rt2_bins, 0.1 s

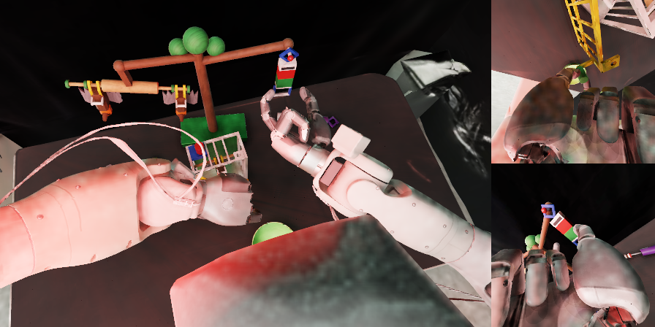R 499 -139 307, 95 -19 25, -20 -98 -1, 50, tips -49 -67 201, -45 -125 200, -23 -78 100, -3 -80 92, 15 -86 82. L 330 5 167, 21 -23 -95, -22 -96 18, 16, tips -40 88 191, -40 112 193, -19 78 98, 0 79 93, 19 85 82. Camera 190 34 806, 35 -10 -93, -27 -96 0

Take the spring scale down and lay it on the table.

0 128 128 128 128 128 128 115 128 128 128 128 128 128 128 128 128 128 128 128 128 128 128 138 121 128 127 128 133 255 128 128 128 128 128 128 128 128 128 128 128 128 128 128 128
